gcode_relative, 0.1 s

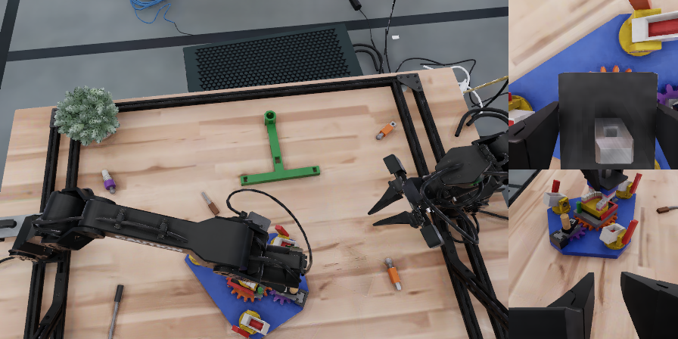R -48 -237 167, -18 82 -55, 98 21 0, 19. L -87 16 110, 21 -11 -97, -53 -85 -2, 59. Camera -247 8 884, 41 -3 -91, -10 -99 -2

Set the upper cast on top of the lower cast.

T1 G91 G1 X0.0 Y0.0 Z0.0 A0.0 B0.0 C0.0 S18.3
T2 G91 G1 X-4.4 Y-0.8 Z-0.6 A-0.3 B-0.2 C0.4 S48.3
